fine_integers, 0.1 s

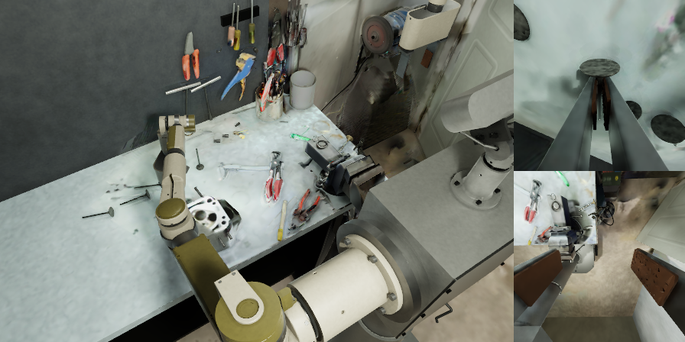R 425 -380 418, -3 1 -100, -2 -100 -1, 84. L 719 288 19, 15 0 -99, -66 74 -10, 5. Camera -121 442 1069, 54 -31 -78, -50 -86 0
42517,-38046,41796,-31320,354,485,8400,71920,28813,1877,-10802,27950,-793,461

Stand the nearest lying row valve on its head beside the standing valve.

42534,-38055,41805,-31316,363,485,8400,71974,28850,1908,-10792,27919,-693,0
